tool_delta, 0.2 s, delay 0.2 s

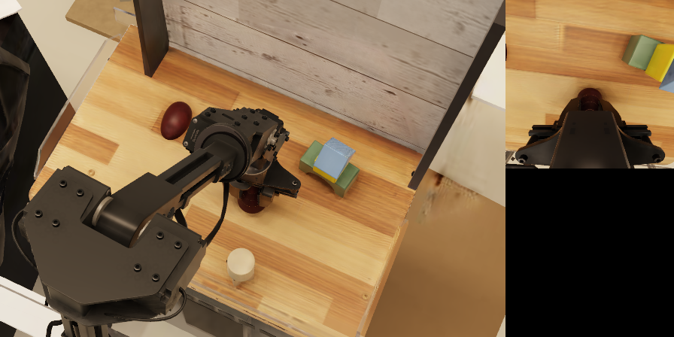R -1 827 294, 1 100 0, 95 0 -31, 23. Camera 864, 0 93 36, 100 0 0

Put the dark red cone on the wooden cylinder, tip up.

R498500491500500500488
